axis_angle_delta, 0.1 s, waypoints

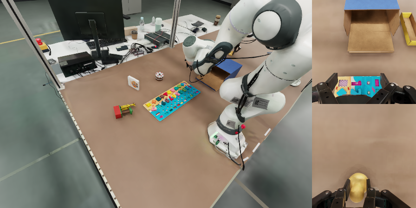R 503 -452 26, -1 0 -100, 100 4 -1, 36. L 387 341 152, 1 -58 -82, -100 -3 1, 88. Camera -58 1153 752, 48 -46 -75, -63 -77 8

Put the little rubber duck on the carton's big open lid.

right position: -0.1 0.2 4.7; rotation: 0.98 -0.20 -0.10 0.1; gripper: 0.0
left position: 0.0 0.0 0.0; rotation: 0.72 -0.60 0.34 0.5; gripper: 8.8
